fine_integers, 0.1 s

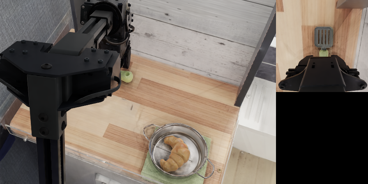R 362 86 26, -4 -2 -100, 100 3 -4, 33. Camera -10 -105 590, 51 21 -84, 38 -93 0
36197,8571,2613,-21729,-22434,685,3259

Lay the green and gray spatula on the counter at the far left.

36608,8649,7639,-21870,-22580,269,3366
